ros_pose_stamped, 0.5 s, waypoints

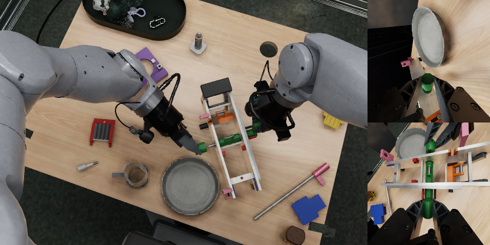R 376 -57 86, -27 17 -95, 80 58 -13, 10. L 294 55 59, -29 -82 -49, 46 33 -83, 24. Camera 93 23 937, 27 9 -96, 33 -95 0
right_pose: {position: {x: 0.3758, y: -0.0571, z: 0.0860}, orientation: {x: -0.458, y: -0.874, z: -0.010, w: 0.162}}
right_gripper: {position: 0.0103}
left_pose: {position: {x: 0.2941, y: 0.0547, z: 0.0588}, orientation: {x: -0.285, y: -0.814, z: 0.506, w: 0.003}}
left_gripper: {position: 0.0237}

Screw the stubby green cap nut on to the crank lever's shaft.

right_pose: {position: {x: 0.3761, y: -0.0584, z: 0.0859}, orientation: {x: -0.465, y: -0.868, z: -0.020, w: 0.174}}
right_gripper: {position: 0.0000}
left_pose: {position: {x: 0.2938, y: 0.0547, z: 0.0588}, orientation: {x: -0.285, y: -0.814, z: 0.505, w: 0.003}}
left_gripper: {position: 0.0000}
